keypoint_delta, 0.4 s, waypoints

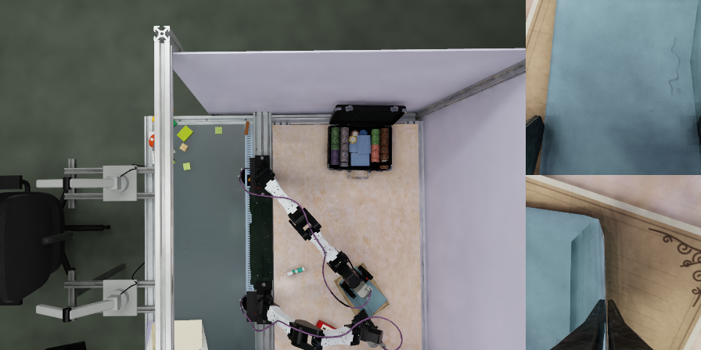R 470 2020 -607, 48 88 1, -68 38 -63, 1. L 451 2026 -474, 65 48 -59, -68 1 -74, 86. Camera 2051, -1 100 2, 100 1 0

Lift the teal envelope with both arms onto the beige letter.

R499500501494503495500499500 L499503500506502508491503491
